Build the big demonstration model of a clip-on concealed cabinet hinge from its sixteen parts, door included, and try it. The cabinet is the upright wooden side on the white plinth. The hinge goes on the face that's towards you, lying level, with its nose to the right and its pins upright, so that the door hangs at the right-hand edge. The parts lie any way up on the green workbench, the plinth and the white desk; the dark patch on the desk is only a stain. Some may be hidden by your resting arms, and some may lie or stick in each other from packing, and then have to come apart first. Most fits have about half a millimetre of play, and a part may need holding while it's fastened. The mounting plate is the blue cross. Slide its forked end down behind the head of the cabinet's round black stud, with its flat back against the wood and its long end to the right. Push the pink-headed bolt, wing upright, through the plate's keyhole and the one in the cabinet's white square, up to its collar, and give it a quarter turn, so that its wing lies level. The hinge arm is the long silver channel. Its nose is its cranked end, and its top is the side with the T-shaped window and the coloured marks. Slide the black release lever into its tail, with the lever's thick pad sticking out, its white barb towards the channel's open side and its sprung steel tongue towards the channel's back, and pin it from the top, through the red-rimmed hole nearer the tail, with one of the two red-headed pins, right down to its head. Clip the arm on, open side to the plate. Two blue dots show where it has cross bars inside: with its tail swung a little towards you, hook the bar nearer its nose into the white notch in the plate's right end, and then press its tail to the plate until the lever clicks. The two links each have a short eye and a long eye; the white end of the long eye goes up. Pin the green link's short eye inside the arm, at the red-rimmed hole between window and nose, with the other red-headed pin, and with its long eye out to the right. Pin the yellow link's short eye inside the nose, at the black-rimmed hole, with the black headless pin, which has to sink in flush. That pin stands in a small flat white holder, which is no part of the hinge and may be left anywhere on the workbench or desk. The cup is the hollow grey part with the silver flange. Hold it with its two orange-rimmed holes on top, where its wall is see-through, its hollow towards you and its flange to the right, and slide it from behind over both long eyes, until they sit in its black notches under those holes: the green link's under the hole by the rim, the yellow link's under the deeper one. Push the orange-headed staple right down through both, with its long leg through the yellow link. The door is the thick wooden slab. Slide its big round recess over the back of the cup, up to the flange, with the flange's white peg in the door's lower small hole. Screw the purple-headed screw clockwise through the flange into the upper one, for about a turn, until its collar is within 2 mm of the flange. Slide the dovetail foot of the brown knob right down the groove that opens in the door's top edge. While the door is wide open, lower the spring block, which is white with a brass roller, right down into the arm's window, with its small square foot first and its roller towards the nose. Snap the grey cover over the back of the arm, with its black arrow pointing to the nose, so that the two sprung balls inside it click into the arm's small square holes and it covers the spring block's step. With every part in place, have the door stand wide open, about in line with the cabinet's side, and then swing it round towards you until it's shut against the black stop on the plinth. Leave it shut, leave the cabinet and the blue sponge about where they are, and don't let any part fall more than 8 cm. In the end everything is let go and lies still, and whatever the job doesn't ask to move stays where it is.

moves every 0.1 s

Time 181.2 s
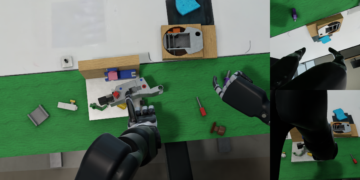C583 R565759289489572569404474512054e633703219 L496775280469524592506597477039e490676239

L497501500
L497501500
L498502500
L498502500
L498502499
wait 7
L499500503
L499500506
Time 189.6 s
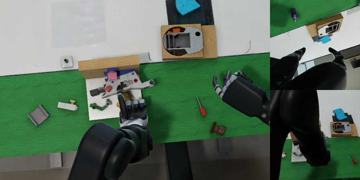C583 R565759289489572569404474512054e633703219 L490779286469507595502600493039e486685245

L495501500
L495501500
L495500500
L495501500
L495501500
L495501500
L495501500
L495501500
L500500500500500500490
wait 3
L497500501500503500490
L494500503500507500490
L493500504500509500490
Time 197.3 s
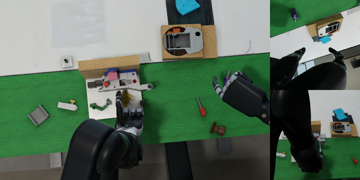C583 R565759289489572569404474512055e633703219 L490780281482507598501600493047e483686247

hold
hold
hold
hold
L513502492499501498500
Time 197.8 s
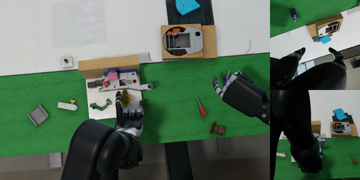C583 R565759289489572569404474512055e633703219 L489780281481507598501600493047e483686246

L525505484498503497500
L525506484498504497500
L523508482495502494500
L524511479492500490500
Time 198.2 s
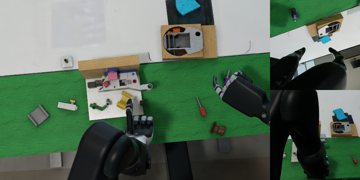C583 R565759289489572569404474512055e633703219 L499782275485512598508599489047e487687246

L523511480492499490500
L521513478490498489500
L522516475489498488500
L518513478490499490500
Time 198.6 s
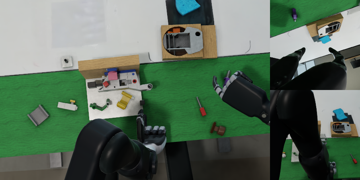C583 R565759289489572569404474512055e633703219 L508786267486525596522595478048e485689247

L518514477489498490479
L520514476488497487479
L516511481491498490490
L516510480490497490500
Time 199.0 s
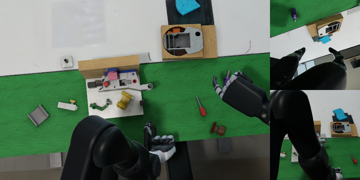C583 R565759289489572569404474512055e633703219 L515790259488539591536587468032e482693249

L521510476488496487500
L525509474486495484500
L524508474486495484500
L522504477487494484500
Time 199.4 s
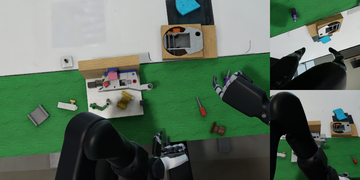C583 R565759289489572569404474512055e633703219 L524792251492555583555572457032e478699252

L522502478487494484500
L521499481487494484500e474527509
L520497484487493484500e471530509
L518494487487492484500
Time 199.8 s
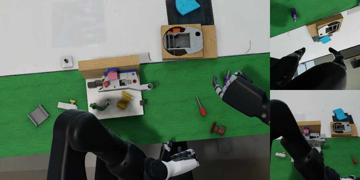C583 R565759289489572569404474512055e633703219 L532791244499568573571552453032e470708254

L516493490487491484500
L515491493488491484500e470533503
L513490495488491485500e467538502
L510490498488490485500
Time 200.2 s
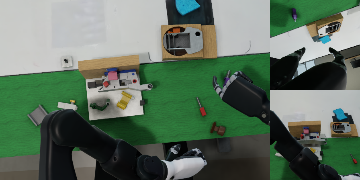C583 R565759289489572569404474512055e633703219 L538787242506578562585528456032e460718255

L507489501489489485500
L504488505490488485500e468538494
L503488507490488485500e466543492
L498490510489487485500
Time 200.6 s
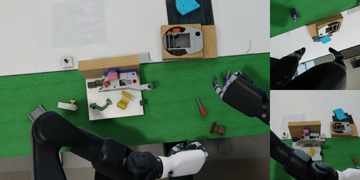C583 R565759289489572569404474512055e633703219 L541781243513583554593508465032e451729254

L494491513490487486500
L491490516491486486500e468538484
L489490517491486486500e468543480
L485494518490485486500
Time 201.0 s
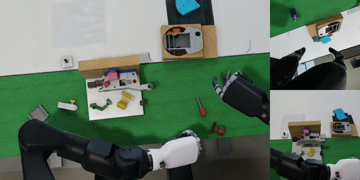C583 R565759289489572569404474512055e633703219 L538776250521586546598484485032e439743248

L481496520491484488500
L477496522492484488500e472536474
L475497522492484488500e472540469
L469501522492483489500
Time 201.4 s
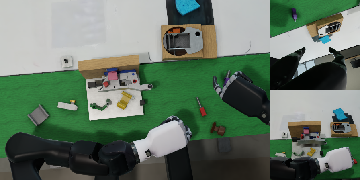C583 R565759289489572569404474512055e633703219 L530773259526587542594468507032e429754240

L466504522492483490500
L476503514496489494500e484527474
L475504512496489495500e487530470
L471506513495487493500
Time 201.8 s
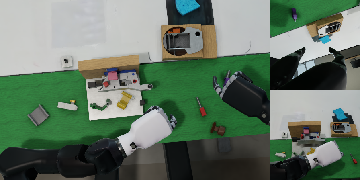C583 R565759289489572569404474512055e633703219 L521773265527587541588460525032e422763231

L473506512495488494500
L470508512496488495500e488522470
L467507513497487495500e489526465
L467509511496487495500
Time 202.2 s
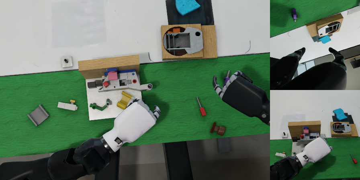C583 R565759289489572569404474512055e633703219 L510774270527586542580455540032e418771220

L465512508495488496500
L462511508496487496500e491519466
L460512509496487497500e494522462
L461515505495487497500
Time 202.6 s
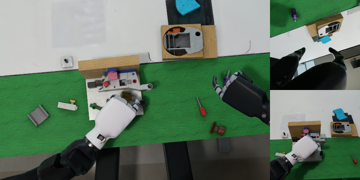C583 R565759289489572569404474512055e633703219 L496777274525587542570454554032e414776209

L462517503495487497500
L461517504496487498500e497515466
L472512502498491499500e503515473
L473514500497491499500
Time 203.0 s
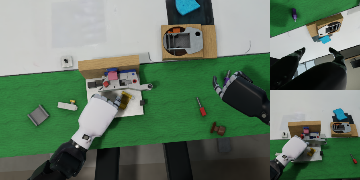C583 R565759289489572569404474512055e633703219 L484781276522588543560453565032e413781199

L471517499496491500500
L468518500496490500500e501510475
L473515501496491500500e505511478
L478511501494489496500
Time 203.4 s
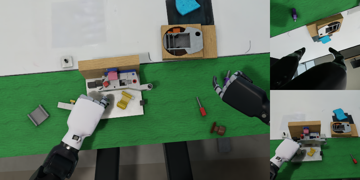C583 R565759289489572569404474512055e633703219 L474786276518590541551456574032e413784192

L482507501494488493500
L488504501496491494500e516513487
L491494503499492491500e522515488
L492483506501491486500
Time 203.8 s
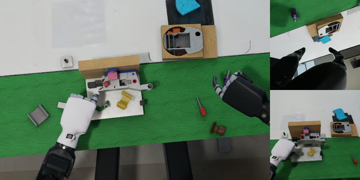C583 R565759289489572569404474512055e633703219 L469785278523589540536455581032e418788188

L494487505501493490500
L497495501501497496500e509505496
Le506504497
L499502499
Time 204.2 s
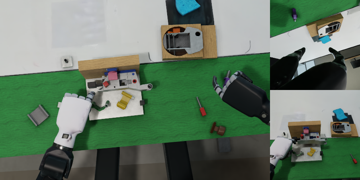C583 R565759289489572569404474512055e633703219 L469782279527587542530451582032e422790187

hold
hold
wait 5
L500502494500506500500
L499504490500511500500
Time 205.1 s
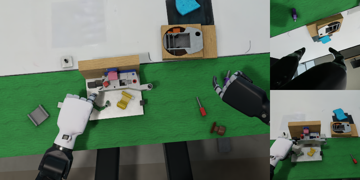C583 R565759289489572569404474512055e633703219 L470782277530586540534451580032e421789186

L495506489499510501500
L492506492499507502500
L496506495500505501500
L497508498500503500500
